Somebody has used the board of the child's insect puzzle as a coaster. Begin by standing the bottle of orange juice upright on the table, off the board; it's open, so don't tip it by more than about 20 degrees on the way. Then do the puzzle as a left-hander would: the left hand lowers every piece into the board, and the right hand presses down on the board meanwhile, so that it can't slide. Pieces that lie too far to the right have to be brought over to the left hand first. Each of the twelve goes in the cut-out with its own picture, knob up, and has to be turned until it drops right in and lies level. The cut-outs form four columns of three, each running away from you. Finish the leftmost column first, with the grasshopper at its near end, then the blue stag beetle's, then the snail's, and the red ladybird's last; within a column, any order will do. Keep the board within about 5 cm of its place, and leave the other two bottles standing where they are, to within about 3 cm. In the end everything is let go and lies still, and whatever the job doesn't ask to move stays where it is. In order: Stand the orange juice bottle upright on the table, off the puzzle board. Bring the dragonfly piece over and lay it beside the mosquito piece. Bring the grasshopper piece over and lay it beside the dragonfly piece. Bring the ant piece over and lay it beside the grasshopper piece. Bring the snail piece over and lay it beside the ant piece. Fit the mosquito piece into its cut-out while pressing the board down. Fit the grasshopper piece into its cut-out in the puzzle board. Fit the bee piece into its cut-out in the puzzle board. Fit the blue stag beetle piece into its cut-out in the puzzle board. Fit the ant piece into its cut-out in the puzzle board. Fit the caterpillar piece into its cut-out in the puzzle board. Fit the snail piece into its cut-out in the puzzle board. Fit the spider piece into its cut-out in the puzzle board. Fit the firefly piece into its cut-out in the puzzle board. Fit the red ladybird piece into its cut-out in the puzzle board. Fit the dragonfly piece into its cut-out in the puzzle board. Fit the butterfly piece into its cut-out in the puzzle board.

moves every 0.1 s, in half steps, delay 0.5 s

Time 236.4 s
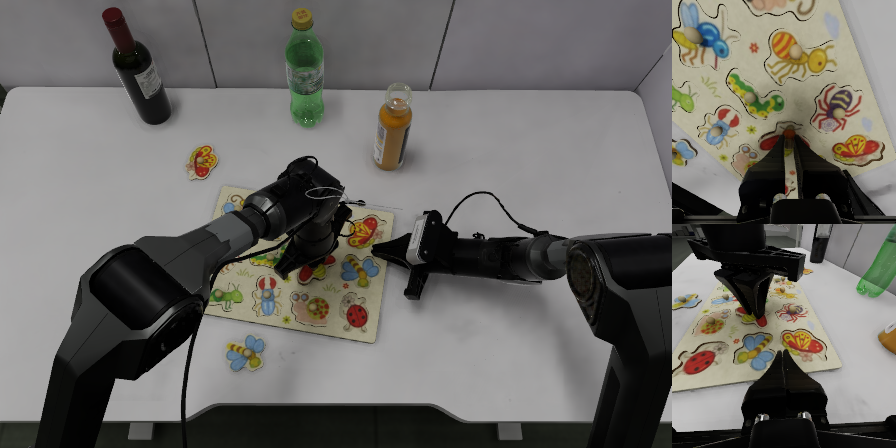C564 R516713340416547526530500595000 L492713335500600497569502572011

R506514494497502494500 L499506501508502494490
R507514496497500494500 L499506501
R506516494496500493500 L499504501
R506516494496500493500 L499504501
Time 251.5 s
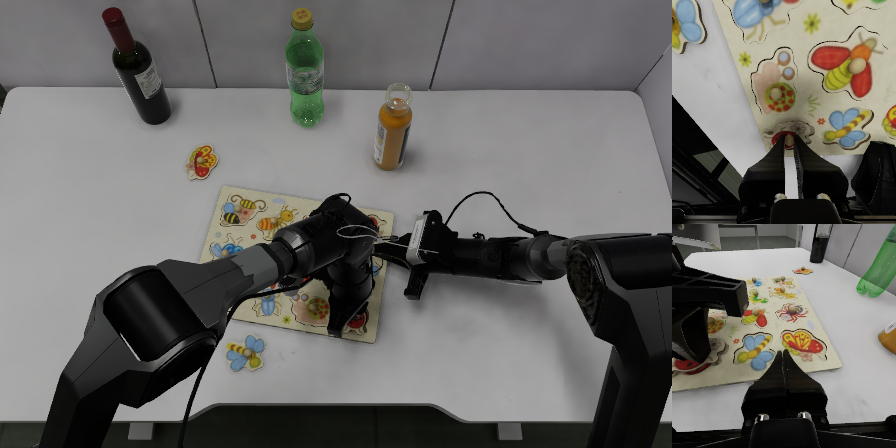C564 R516713340416547526530500595000 L507713314510598485535511593011

R506514494497500494500 L503508503507500490490
R507514496497500494500 L503508503510500487490
R506514494497502494500 L502508504511500486490
R507514496497502494500 L502510504510498487490
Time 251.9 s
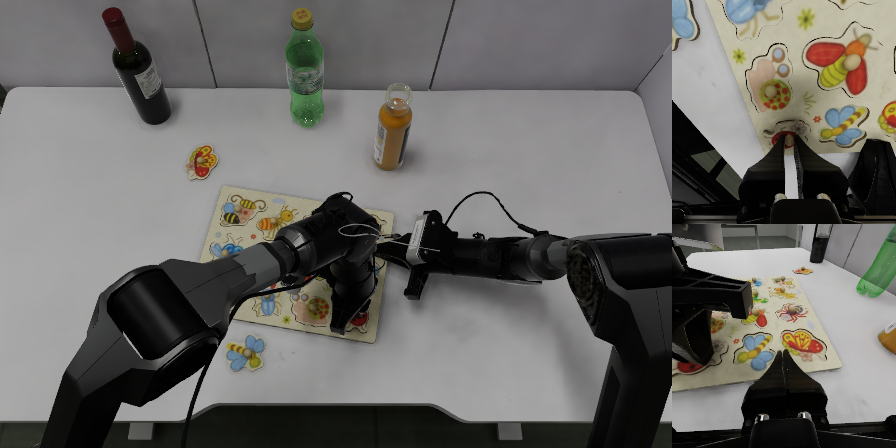C564 R516713340416547526530500595000 L508712315511598486535510593011

R506514494497500494500 L502510504507498490490
R506516494496500493500 L502510504503498494490
R506516494496500493500 L502510504
R507514496497502494500 L501510501
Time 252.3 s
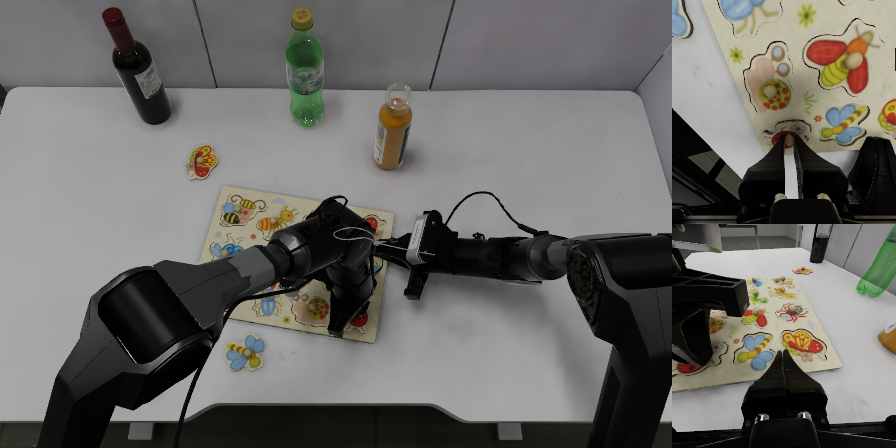C564 R516713340416547526530500595000 L508713315515598488536506593011

R507514496497500494500 L502510504
R507514496497500494500 L500510503
R506516494497500494500 L501510501
R506514494497500494500 L501508501
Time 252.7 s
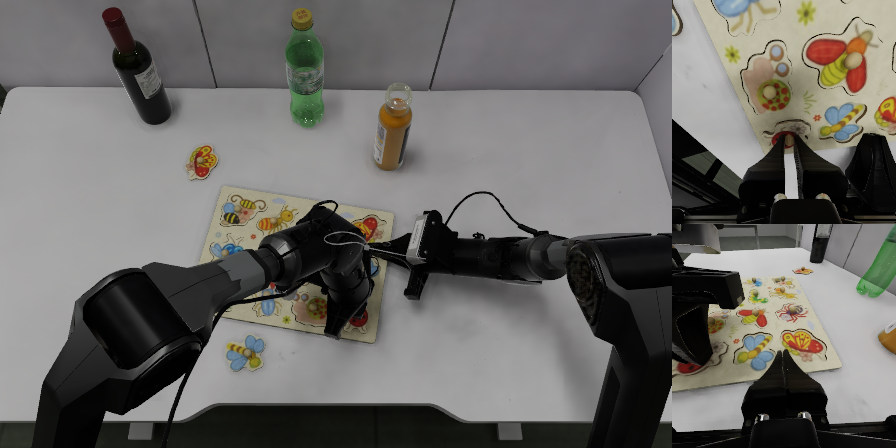C564 R516713340416547526530500595000 L508713315519598491537502593011

R506514494497502494500 L500504500
R506514494497502494500
R506516494496500493500
R506516494497500494500
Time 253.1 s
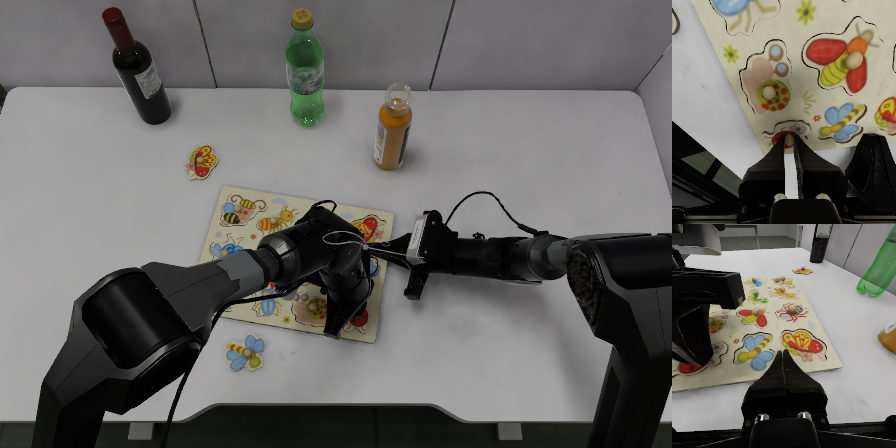C564 R517713340416547526530500595000 L509713315520598491536501593011

R506514494497500494500
R506514494497500494500 L500502500500500500517
R506516494496500493500 L500502500500500500517
R506514494497502494500 L500494500500500500514
R507514496497502494500 L497484497
R506514494497500494500 L496454499
R506516494496500493500 L496426499
R506514494496500493500 L470424488500488500500
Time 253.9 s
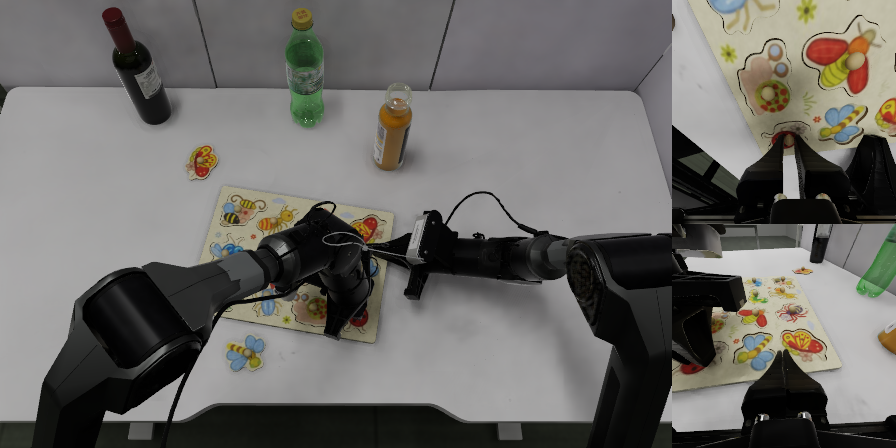C564 R517713340416547526530500595000 L509713315520598492536500593019

R506514494497502494500 L440434479503478497500
R507514496497500494500 L436458478503476497500
R506514494497500494500 L429478479503474497500
R506516494497500494500 L425484483504474493500
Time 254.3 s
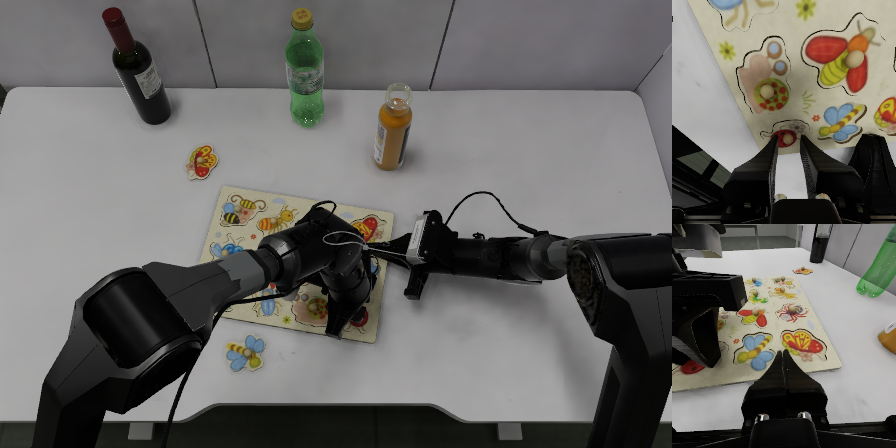C564 R517713340416547526530500595000 L509712315521597491535501594027

R506514494497500494500 L420486479505472491500
R506514494497502494500 L419486475504472490500
R506514494497500494500 L419488475504470490500
R506516494496500493500 L417488474504470490500
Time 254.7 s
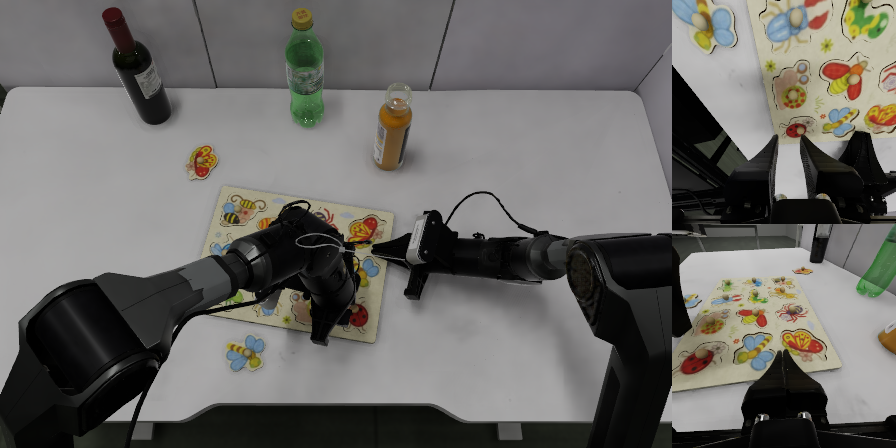C564 R517713340416547526530500595000 L502704311522597493526501596027

R506516494497500494500 L420492474504466490500
R506514494497502494500 L429496476504468490500
R506514494497500494500 L439498480503470491500
R506516494497500494500 L459494488501478493500
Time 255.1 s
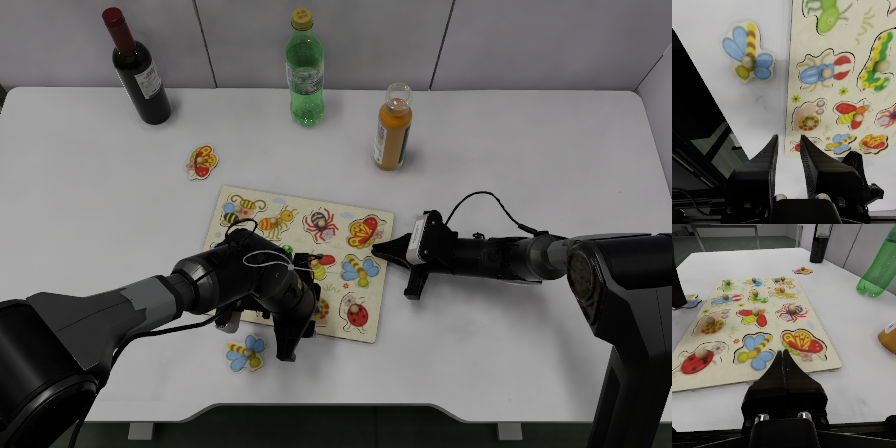C564 R517713340416547526530500595000 L489704307526597498512499599027

R506516494496500493500 L467498491501480493500
R506514494497500494500 L473502491500480494500
R506514494497500494500 L474504492500480494500
R506514494497500494500 L477502492500482494500
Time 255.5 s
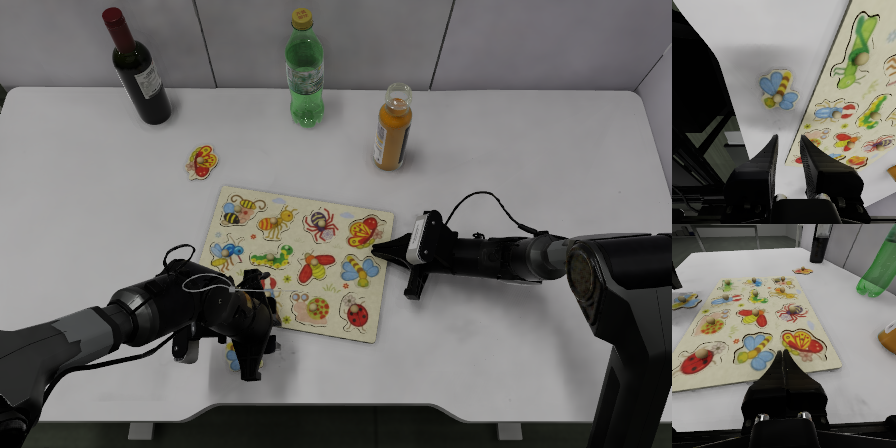C564 R517713340416547526530500595000 L477704302530595504494497600027

R506514494497502494500 L480500495500484494500
R506514494497502494500 L486498495500488497500
R506514494497500494500 L490500496500488497500
R506516494497500494500 L491504497498488496500
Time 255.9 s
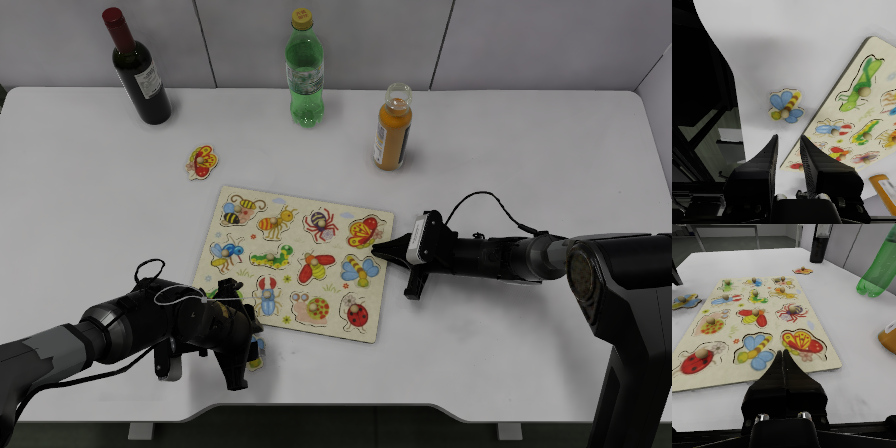C564 R517713340416547526530500595000 L471705300531595507483498598027

R506516494496500493500 L491508497497486497500
R506514494497500494500 L494504497497490497500
R506514494497500494500 L494502497
R506514494497500494500 L493502496
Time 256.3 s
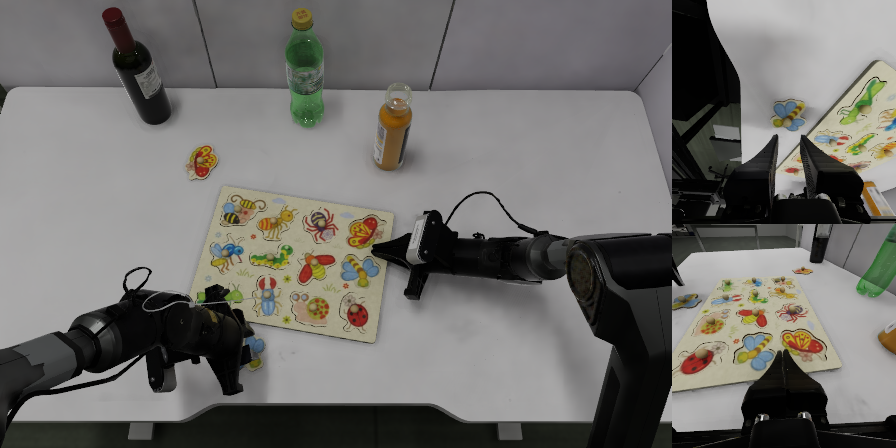C564 R517713340416547526530500595000 L469707300532594509474499597027

R506514494497502494500 L494502494
R506514494497502494500 L494500494
R506516494497500494500 L494500494
R506516494496500493500 L496500496
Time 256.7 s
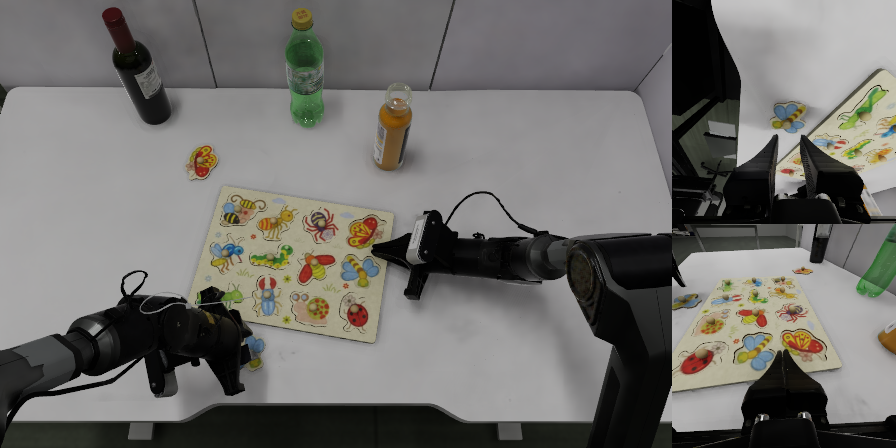C564 R517713340416547526530500595000 L468708300533594511468500595027

R506514494497500494500 L498500496
R506514494497500494500
R507514496497500494500
R506514494497502494500
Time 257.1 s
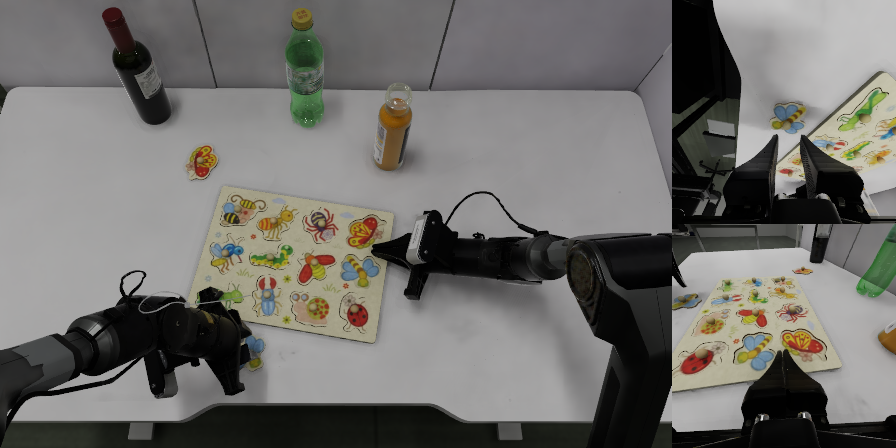C564 R517713340416547526530500595000 L468708300533594511467501594027

R506514494497502494500
R506514494497500494500
R506516494496500493500
R506514494497500494500 L500514497
R506514494497500494500 L501530496
R506514494497500494500 L500538497
R506514494497502494500 L501540501
R506514494497502494500 L500532503
R506516494497500494500 L500524503
R506516494497500494500 L500514503
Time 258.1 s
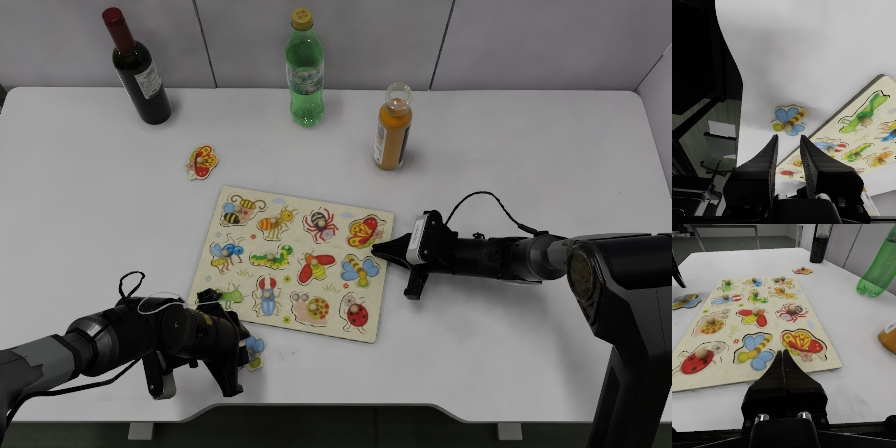C564 R517713340416547526530500595000 L467709299533594510468501595027

R506516494497500494500 L499510501
R506514494497500494500 L497510500
R506514494497500494500 L497510500
R506514494497500494500 L496510499499496501492
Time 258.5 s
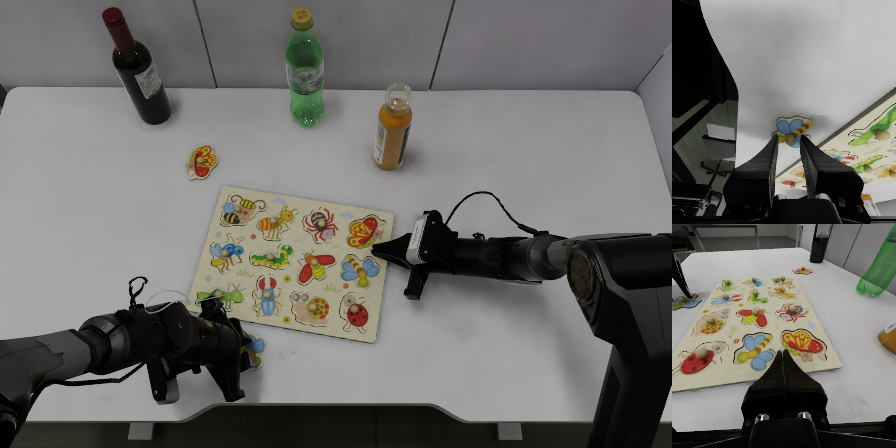C564 R517713340416547526530500595000 L468714299534594510468501595027

R506516494497500494500 L496510499499496501492
R506514494497500494500 L497510497497498503476
R506514494497500494500 L497510494497500503480
R506516494496500493500 L496492493497500503490
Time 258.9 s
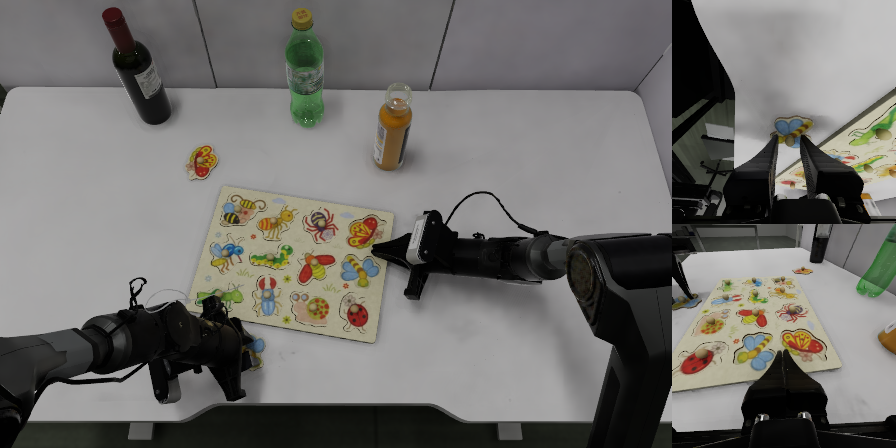C564 R517713340416547526530500595000 L468714299534593511468501595027

R506514494497502494500 L496476493497500503490
R506514494497502494500 L498452496499510504490
R506514494497500494500 L506430500504522504490
R506516494496500493500 L533426526507530501490
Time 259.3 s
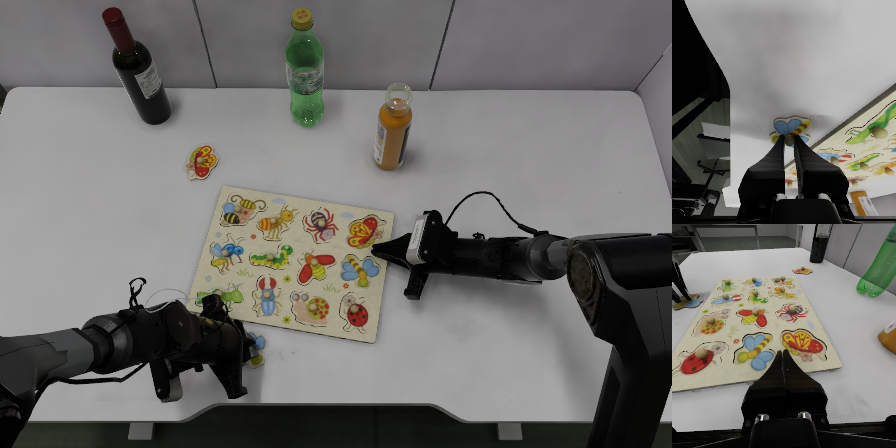C564 R517713340416547526530500595000 L468714300535593513466499594011

R506516494497500494500 L552434544507534501490
R506514494497500494500 L558448547504530501490
R506514494497500494500 L561466547500526503490
R506514494497500494500 L563480549496522504490
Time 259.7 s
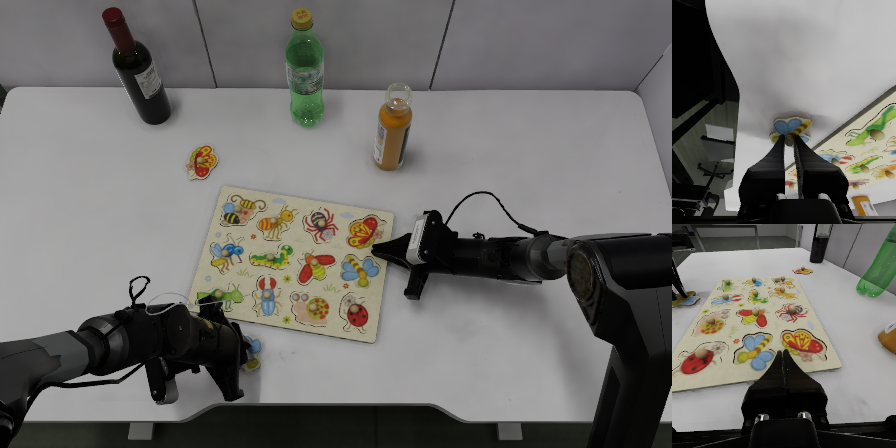C564 R517713340416547526530500595000 L467712298532594510468501595011

R506514494497502494500 L569484555494520503490
R506514494497502494500 L550484540499514501490
R506516494496500493500 L552484538499514501490
R506516494496500493500 L558482544496516502490
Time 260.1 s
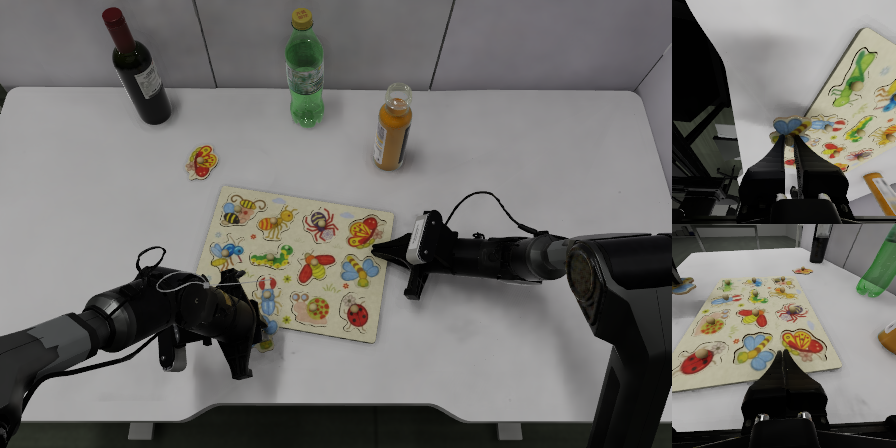C564 R517713340416547526530500595000 L474704305532594506484499599011

R506514494497500494500 L569480555494518503490
R507514496497500494500 L550480540497514500490
R506514494497500494500 L552482538499518501490
R506514494497502494500 L558484544499522501490
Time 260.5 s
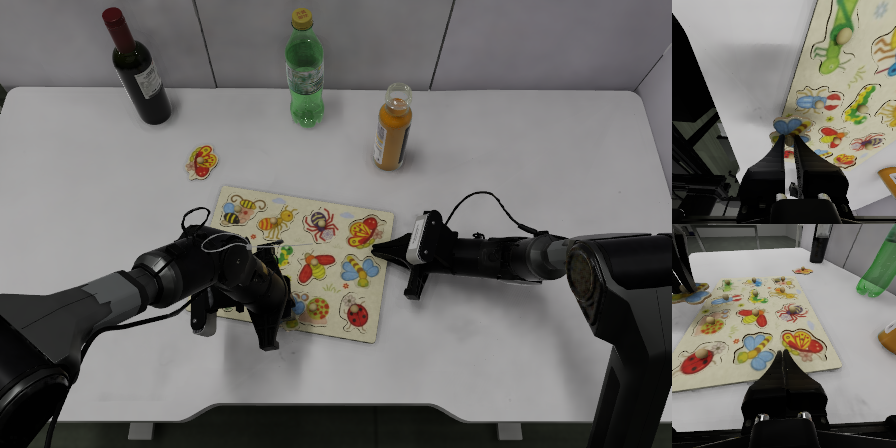C564 R517713340416547526530500595000 L483704312531595500493503600011

R507514496497500494500 L568482551499526501490
R506516494497500494500 L548480537500522500490
R506516494496500493500 L540490530500520500490
R507514496497502494500 L535496527500518500490
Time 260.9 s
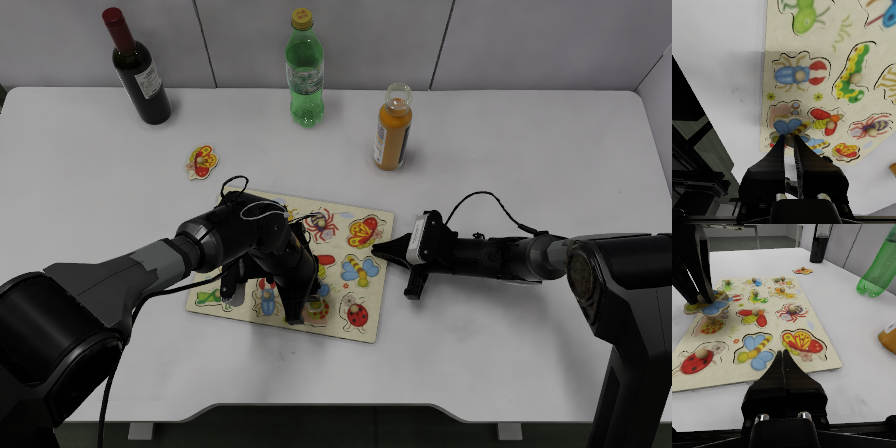C564 R517713340416547526530500595000 L492704319529596494500507600011

R506514494497502494500 L536498529501516499490
R506514494497500494500 L530496523503514500490
R506516494497500494500 L524490518503512500490
R506514494497500494500 L519490509504508498490
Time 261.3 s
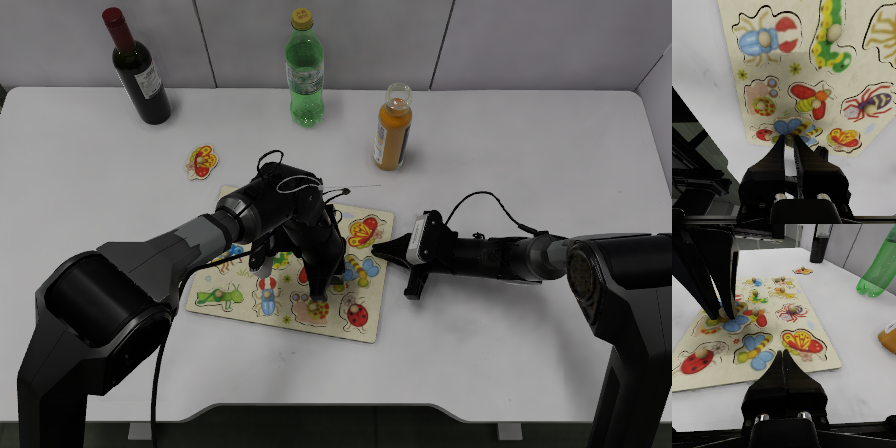C564 R517713340416547526530500595000 L501705326527595488510510599011

R506514494497500494500 L514492505504506498490
R506516494496500493500 L513492504504504498490
R506514494497500494500 L514490505506504497490
R506514494497502494500 L516490507506504497490
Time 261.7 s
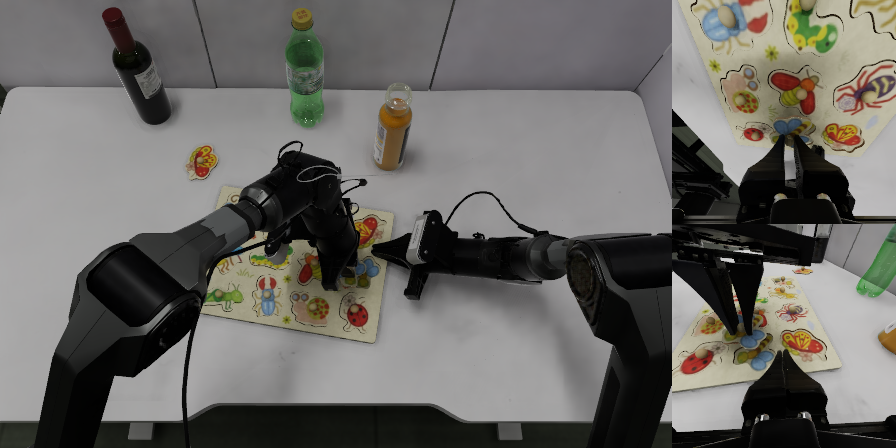C564 R517713340416547526530500595000 L506708330526595485516511598011

R506514494497500494500 L517490508507502496490
R506516494497500494500 L517490508507502496490
R506516494496500493500 L514486508507502496490
R506514494497500494500 L513486507506502497490
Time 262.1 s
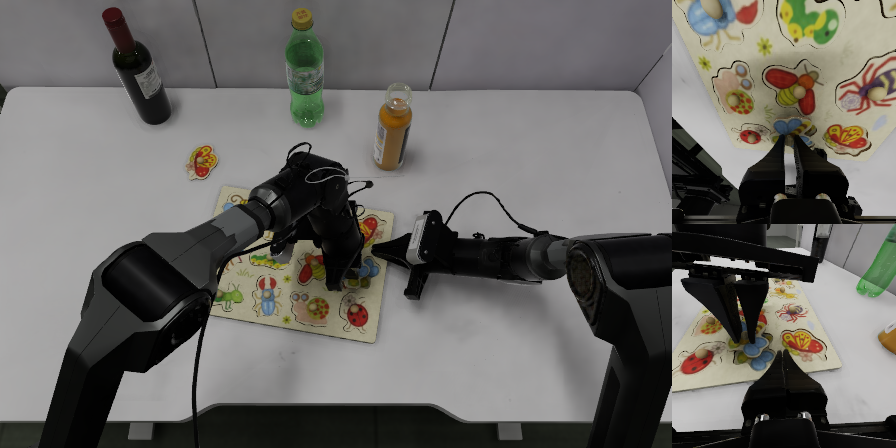C564 R517713340416547526530500595000 L507711330524595483518513597011

R506514494497500494500 L511486505506502497490
R506514494497500494500 L511486505506502497490
R507514496497502494500 L510486507506502497490
R506514494497502494500 L510486507506502497490
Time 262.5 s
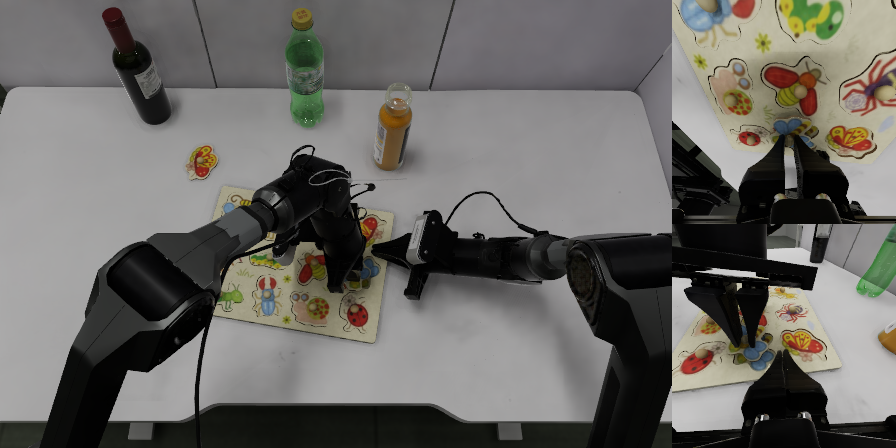C564 R517713340416547526530500595000 L508712330524595483519513597011

R506514494497500494500 L510486507506502497490
R506516494496500493500 L509486505
R506516494497500494500 L503488506
R506514494497502494500 L499492504
R506514494497500494500 L499492504
R506516494497500494500 L499492504
R506516494496500493500 L499494501
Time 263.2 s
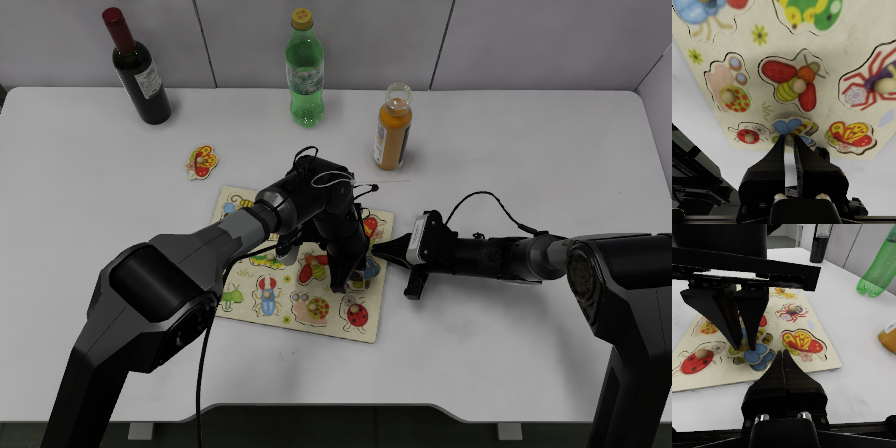C564 R517713340416547526530500595000 L509712330525595484520512597011

R506514494497500494500 L499494501
R506516494497500494500 L499496501
R506514494497500494500
R506514494497502494500
R506514494497502494500
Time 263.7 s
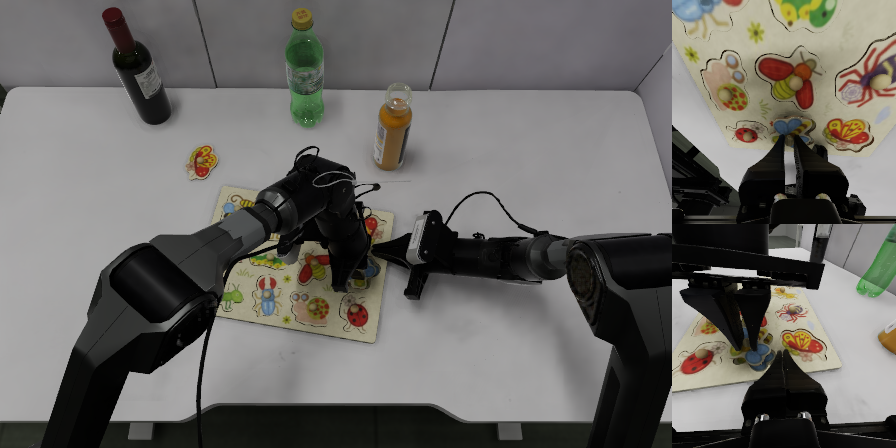C564 R517713340416547526530500595000 L510711330525596485520510597011

R506516494497500494500
R506516494496500493500 L500512497499506501490
R506514494497500494500 L503520494497512503490
R506516494497500494500 L503520497499510501490
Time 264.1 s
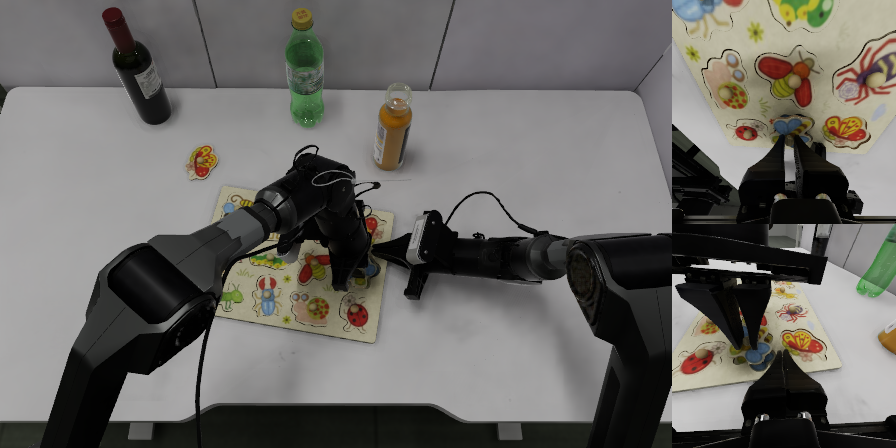C564 R517713340416547526530500595000 L510710330526596485520510597011

R506514494497500494500 L503520497499506501490
R506514494497500494500 L501516496
R506514494497500494500 L503516497
R506514494497502494500 L503516497
R506514494497502494500 L504516498
R506516494496500493500 L506516500
R506516494496500493500 L506518500496502502490
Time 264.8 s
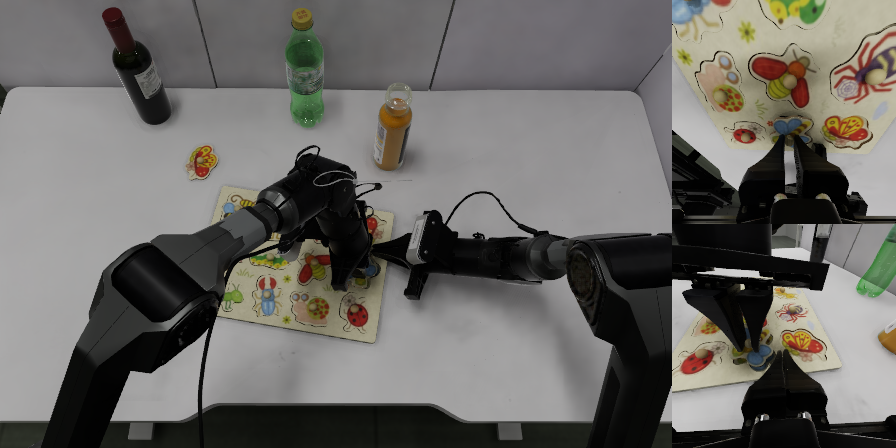C564 R517713340416547526530500595000 L510711331525596485524509597011

R506516494497500494500 L504518498
R506514494497500494500 L501520496494502503490
R506514494497500494500 L504516498
R506516494497500494500 L506512500
R506514494497502494500 L506510500501500499490
R506514494497502494500 L506508503507500493490
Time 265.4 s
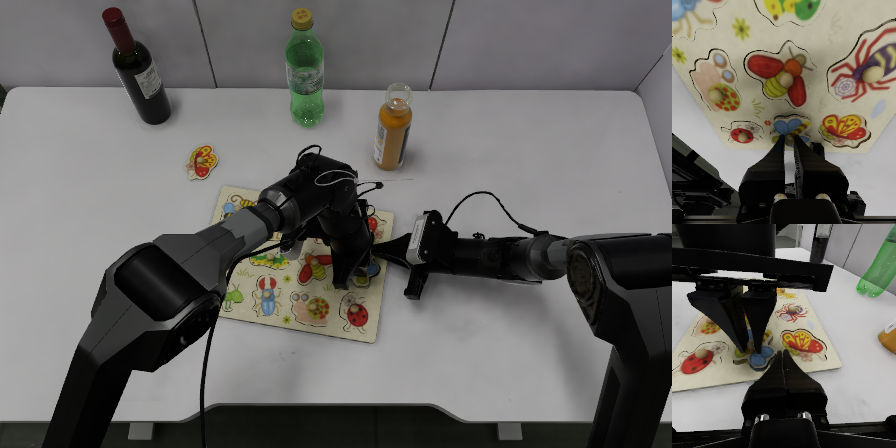C564 R517713340416547526530500595000 L511712331526596485524509597011

R506516494496500493500 L503512500508500488490
R506516494497500494500 L503514500510500487490
R506516494497500494500 L503514500510500487490
R506514494497500494500 L504512498508500486490
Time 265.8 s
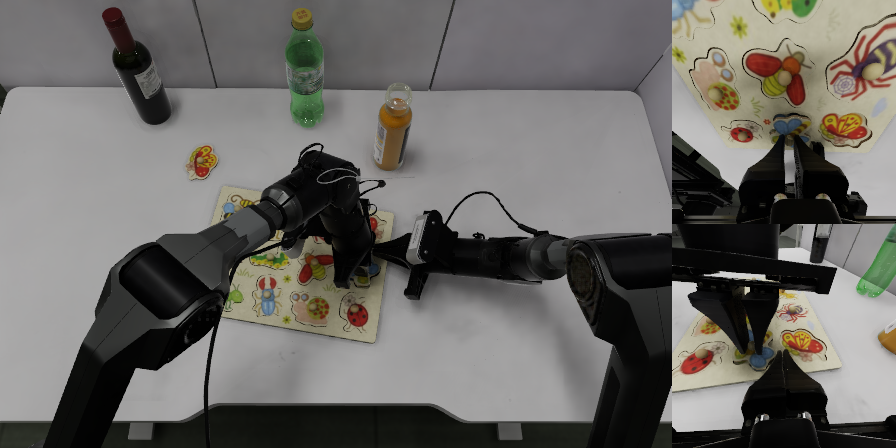C564 R517713340416547526530500595000 L511712331525595484525510596011

R506514494496500493500 L504510498504500490490
R506514494497500494500 L504508498
R506514494497502494500 L504506498
R506514494497500494500 L503506500
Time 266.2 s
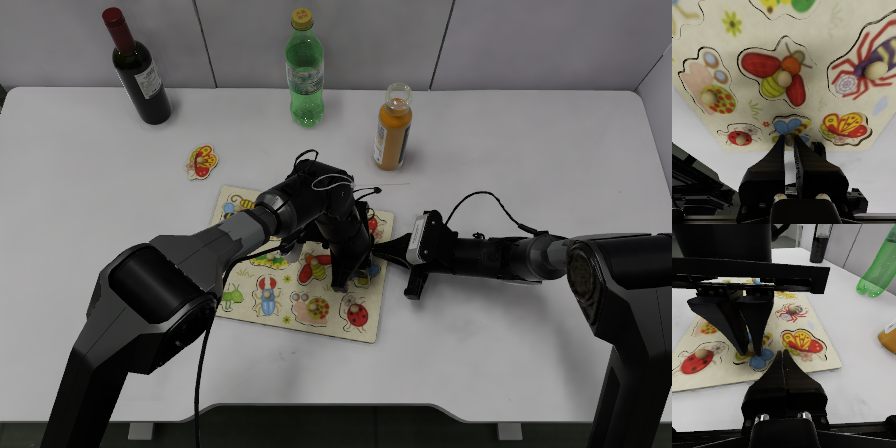C564 R517713340416547526530500595000 L511713331529595488526504597011

R506516494497500494500 L503506500
R506516494497500494500 L503506500
R506514494497500494500 L503506500
R506514494497500494500 L501506501
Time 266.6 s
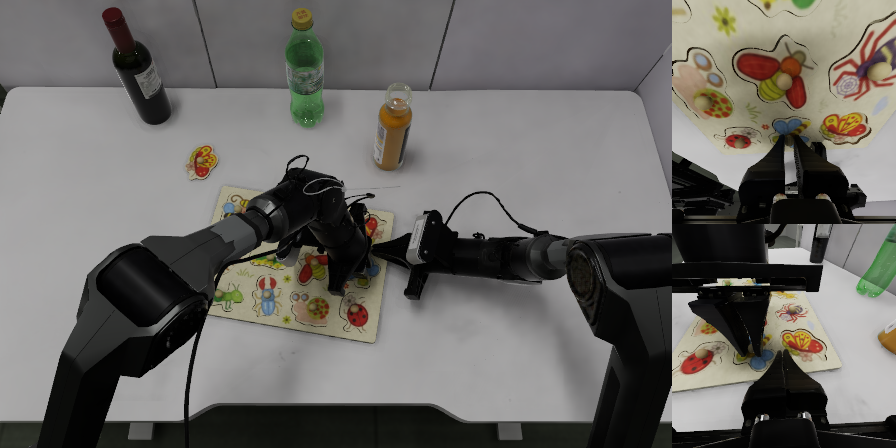C564 R517713340416547526530500595000 L511713331534594491526500597011

R506514494497500494500 L501504501
R506514494497500494500 L501504501
R506514494497500494500 L501504501
R506514494497502494500 L501504501
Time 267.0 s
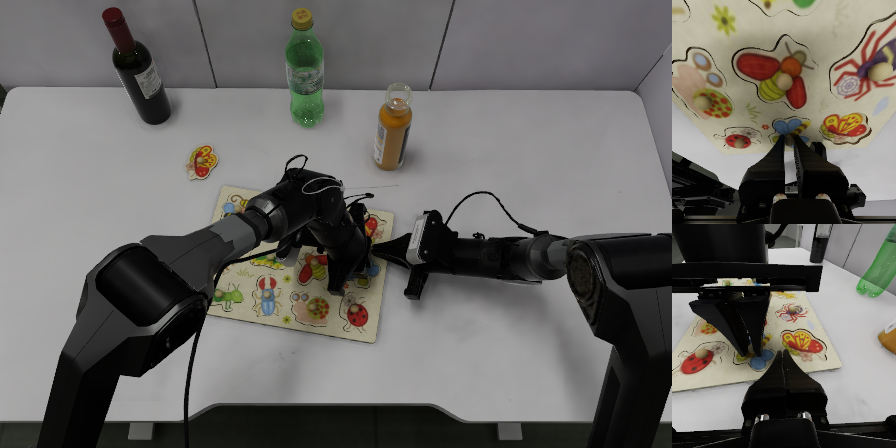C564 R517713340416547526530500595000 L511713331534593491526500597011

R506514494497502494500
R506516494496500493500
R506516494496500493500
R506516494496500493500
R506514494497500494500
R506514494497500494500 L500502500501500501517
R506514494497500494500 L500504500501500501517
R506514494497500494500 L500494500500500500513
R506514494497500494500 L496484493
R506514494497500494500 L494454489
R506514494497502494500 L494426489
R506514494497502494500 L470422508507512504500
R506516494496500493500 L447426527517524505500
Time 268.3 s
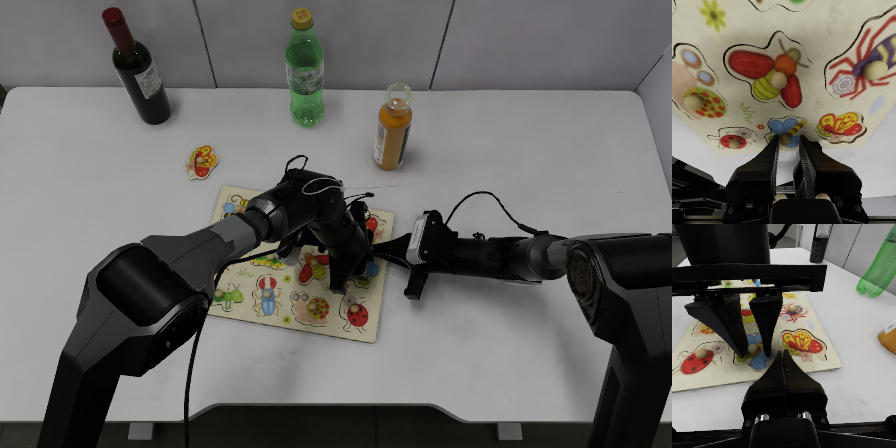C564 R517713340416547526530500595000 L512713333535593493525498597026

R506516494496500493500 L452446524516522504500
R506516494496500493500 L439466533517528505500
R506514494497500494500 L430476536520532508500
R506514494497500494500 L443480525516528507500
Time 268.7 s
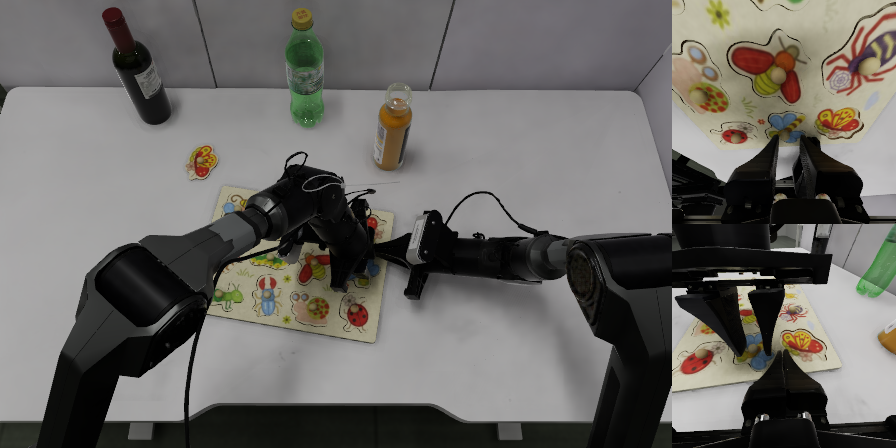C564 R517713340416547526530500595000 L512710332536593492525498597026

R506514494497500494500 L437478531517530508500
R506514494497500494500 L430478539521532509500
R506514494497500494500 L443478528517528508500
R506514494497500494500 L437476534519530509500
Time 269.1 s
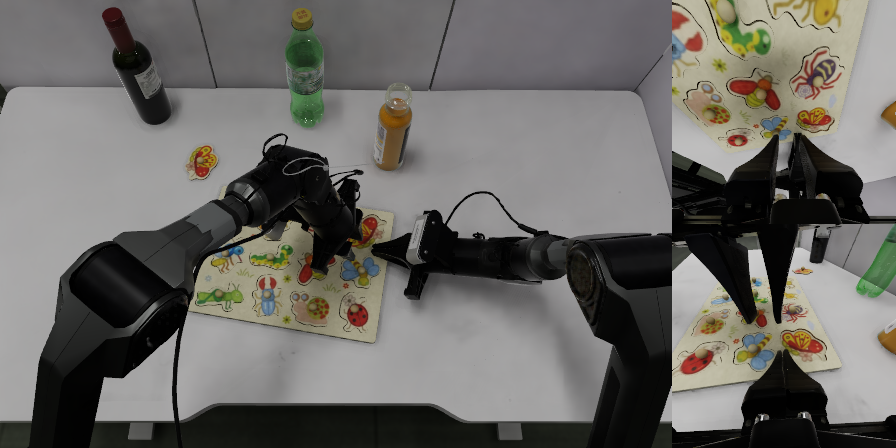C564 R517713340416547526530500595000 L506704338534594497537490592026

R506514494497502494500 L432476540520532511500
R506514494497502494500 L444476530517528508500
R506516494496500493500 L439476535519530509500
R506516494496500493500 L433476541520532514500
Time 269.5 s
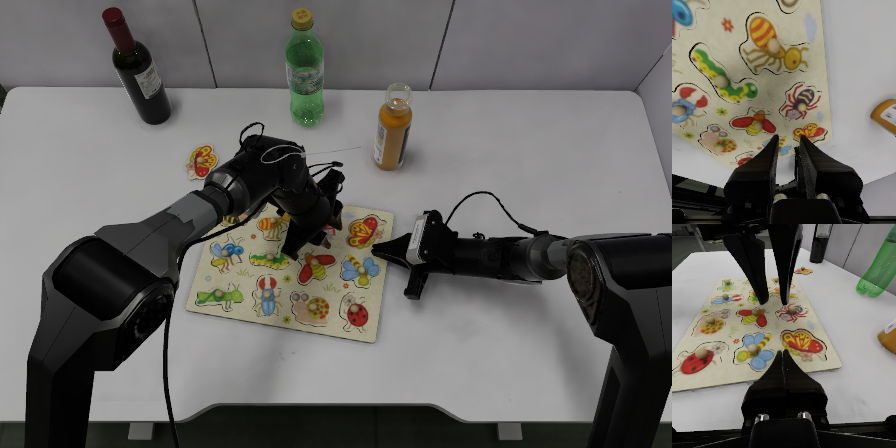C564 R517713340416547526530500595000 L497705344531595500552483584026

R506514494496500493500 L446476531517528511500
R506514494497500494500 L439474538517530514500
R506514494497500494500 L435474545517534514500
R506514494497500494500 L447474535516528512500
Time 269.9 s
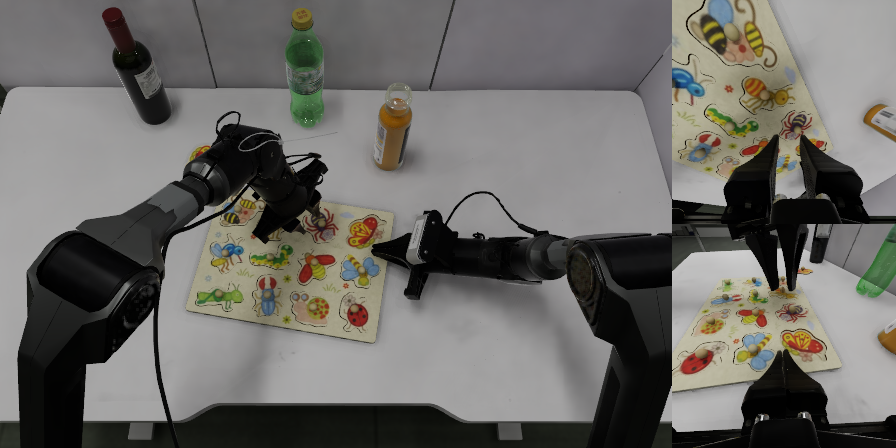C564 R517713340416547526530500595000 L488705350528596504564478573026

R506514494497500494500 L439480535513530515500
R506514494497500494500 L430486539513532518500
R506514494497500494500 L446484528509528514500
R506514494497500494500 L437484531509530517500
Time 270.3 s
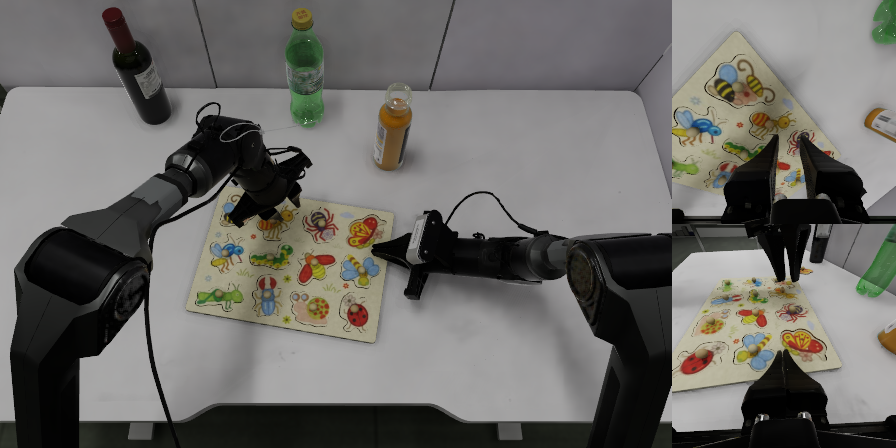C564 R517713340416547526530500595000 L480704356524597508576476560026

R506514494497502494500 L432484537509534520500
R506514494497502494500 L446484528506528517500
R506514494497500494500 L438484530508530518500
R506516494497500494500 L432484534508534521500
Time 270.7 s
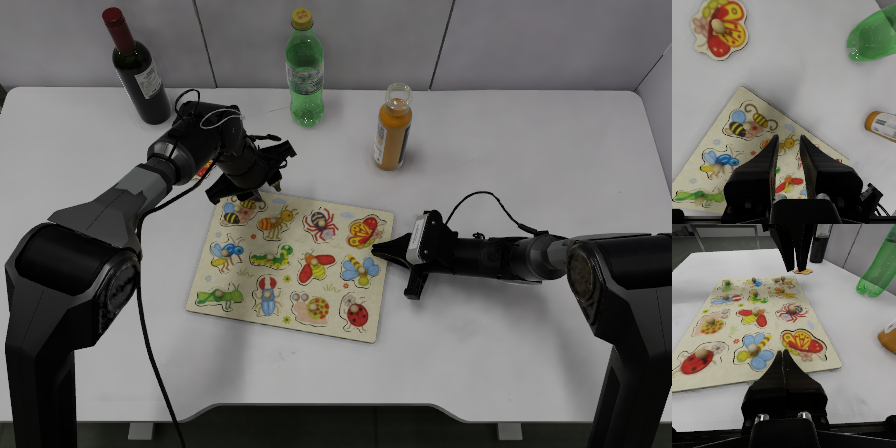C564 R517713340416547526530500595000 L472703364520597514586476544026

R506516494496500493500 L445484525506528517500
R506514494497500494500 L438484530505530518500
R506514494497500494500 L436482530503532520500
R506514494497500494500 L448482522502528518500
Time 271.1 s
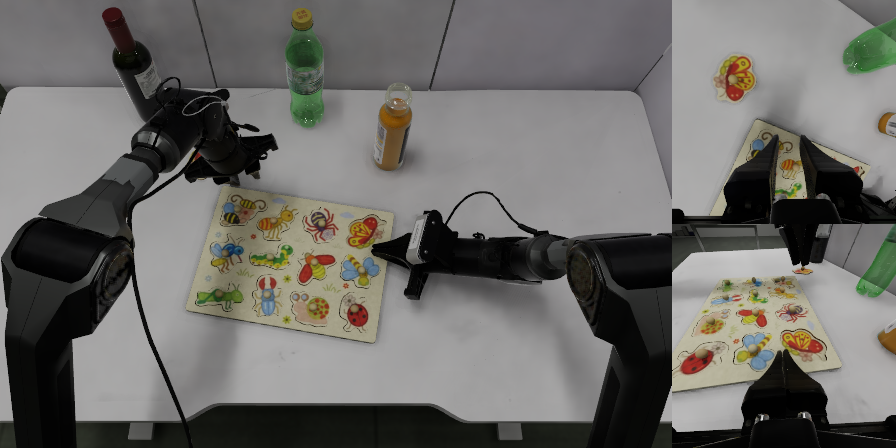C564 R517713340416547526530500595000 L463704370516597516594480528026

R506514494497500494500 L447486521500526517500
R506514494497502494500 L451490520502522516500
R506514494497502494500 L455492518500522514500
R506516494497500494500 L456492514500518514500
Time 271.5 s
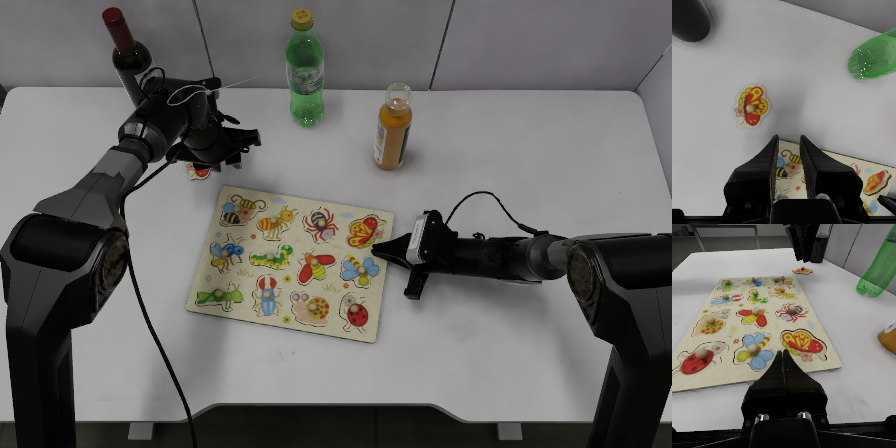C564 R517713340416547526530500595000 L456704376511598519598486511026

R506516494496500493500 L466488506499512510500
R506514494497500494500 L476490502497508509500
R506514494497500494500 L482494499497506506500
R506514494497500494500 L483498498497504506500
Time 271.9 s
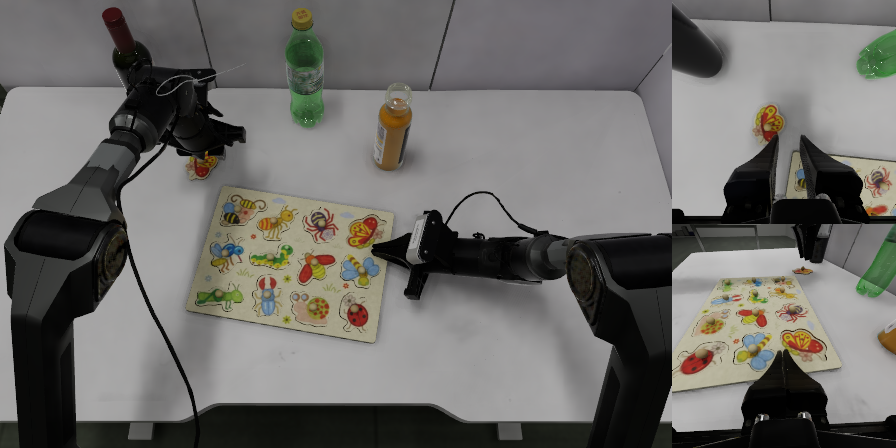C564 R517713340416547526530500595000 L449704381507598520600493496026

R506514494497500494500 L483498498497504506500
R506514494497500494500 L482498499500502506500
R506514494497502494500 L482496502
R506514494497502494500 L484490502
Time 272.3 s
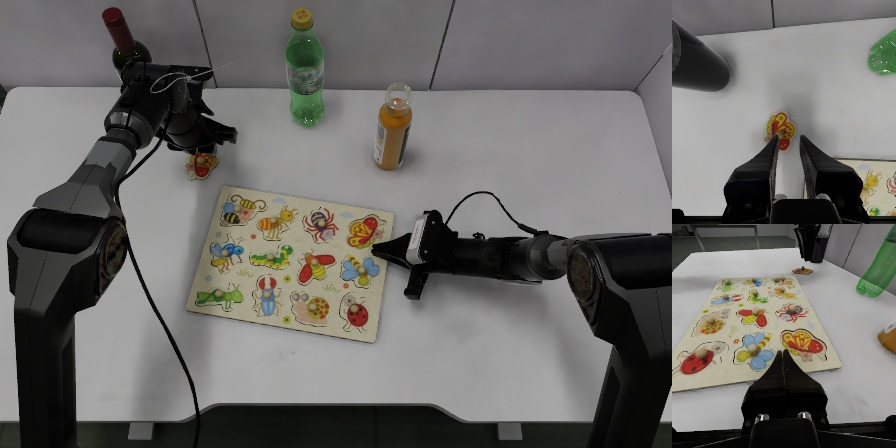C564 R517713340416547526530500595000 L445706384505598520599497488026

R506516494497500494500 L486490498
R506516494496500493500 L489488495
R506514494497500494500 L489486495
R506516494497500494500 L489486495
